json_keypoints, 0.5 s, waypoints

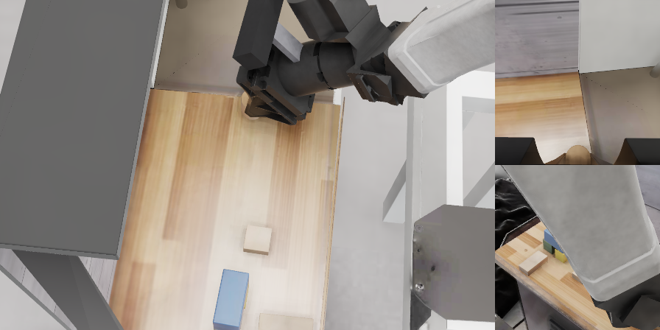R 353 -187 23, 76 -10 -64, -12 -99 0, 24. Camera 318 249 831, 4 -40 -92, -99 -11 0
{"arm": {"points": [261.3, -175.8, 100.3, 355.3, -165.6, 23.2, 349.8, -209.0, 23.3]}}

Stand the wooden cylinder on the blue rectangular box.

{"arm": {"points": [257.7, -126.1, 160.4, 354.2, -117.0, 87.6, 352.3, -150.3, 88.5]}}
